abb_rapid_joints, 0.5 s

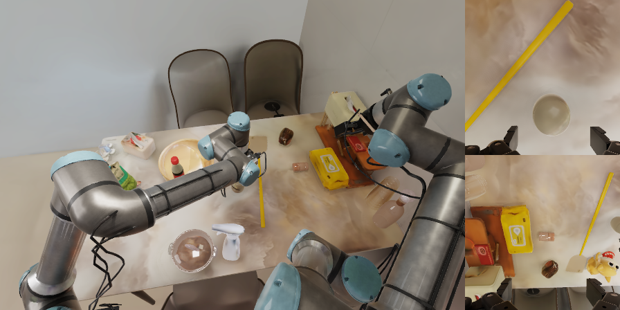R joints 45 -127 110 -94 -71 -40, 370 -480 431, 47 0 -88, 2 100 1, 88. L joints 31 -51 71 -109 -90 -89, 489 -146 118, 0 0 -100, -50 86 0, 84. Camera -121 -24 1020, 62 -10 -78, -16 -99 0
T_ROB_R: MoveAbsJ [44.6,-126.6,110.3,-94.0,-70.8,-40.3], vmax, fine, tool0;
T_ROB_R: g_MoveTo 87.6;
T_ROB_L: MoveAbsJ [30.6,-51.5,70.7,-109.2,-90.1,-89.5], vmax, fine, tool0;
T_ROB_L: g_MoveTo 84.1;

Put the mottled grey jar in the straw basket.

T_ROB_L: MoveAbsJ [30.3,-50.5,72.9,-112.4,-90.0,-89.8], vmax, fine, tool0;
T_ROB_L: g_MoveTo 83.9;
